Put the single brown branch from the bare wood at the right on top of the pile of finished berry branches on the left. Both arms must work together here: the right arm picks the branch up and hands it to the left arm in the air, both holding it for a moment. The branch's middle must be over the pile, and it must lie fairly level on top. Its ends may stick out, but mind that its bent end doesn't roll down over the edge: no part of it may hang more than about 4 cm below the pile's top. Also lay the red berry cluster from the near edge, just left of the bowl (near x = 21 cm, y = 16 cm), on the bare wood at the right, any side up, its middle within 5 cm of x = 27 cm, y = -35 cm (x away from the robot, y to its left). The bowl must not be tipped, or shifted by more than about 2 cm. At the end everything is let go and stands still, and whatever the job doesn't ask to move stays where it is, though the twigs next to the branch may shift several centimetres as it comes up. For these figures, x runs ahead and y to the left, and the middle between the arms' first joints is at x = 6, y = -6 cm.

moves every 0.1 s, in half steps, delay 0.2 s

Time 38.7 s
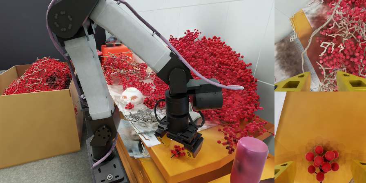C522 R532588354515598514574498433065 L474524546559579518488530406030

R470356496520492496500
R467408505518490503500
R469456514513490507500
R472492518511490511500
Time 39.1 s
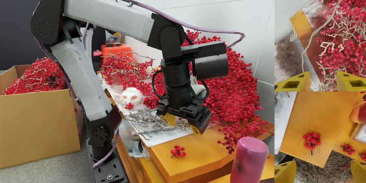C522 R533565349526595518572493431065 L474524546559579518488530406030

R483498515507492509500
R491496511506494504500
R497496508506494502500
R500494506504496500500
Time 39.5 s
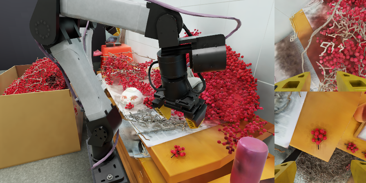C522 R529565351521595521574499433065 L474524546559579518488530406030

R504496504
R504494500
R504496500
hold
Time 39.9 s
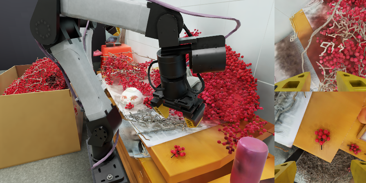C522 R529565352520595523575500434065 L474524546559579518488530406030

hold
hold
hold
hold
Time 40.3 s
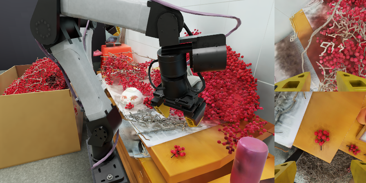C522 R529564352520595524576500434065 L474524546559579518488530406030

hold
hold
hold
hold
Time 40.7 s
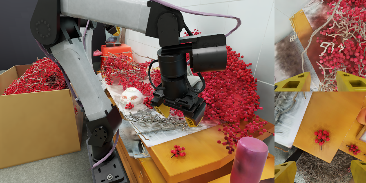C522 R529564352520595524576500434065 L474524546559579518488530406030

hold
hold
hold
hold
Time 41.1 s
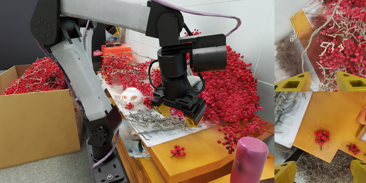C522 R529564352520595524576500434065 L474524546559579518488530406030

hold
hold
hold
hold
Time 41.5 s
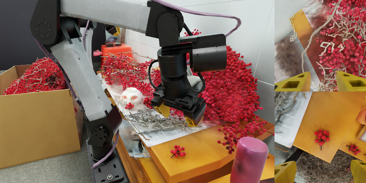C522 R529564352520595524576500434065 L474524546559579518488530406030

done
